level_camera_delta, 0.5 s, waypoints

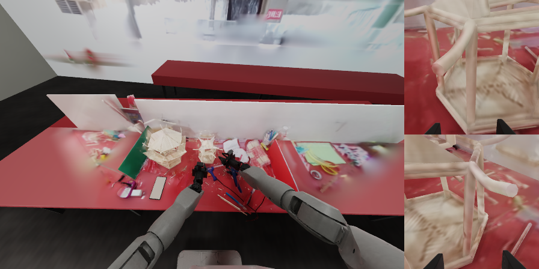R 149 830 556, -66 24 71, 73 -1 68, 38. L -2 830 483, 15 23 96, 99 0 -16, 35. Base. Camera 904, 0 73 68, 100 0 0

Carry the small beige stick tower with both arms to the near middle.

R463511533500498500498 L509508549500500500498 B500500500
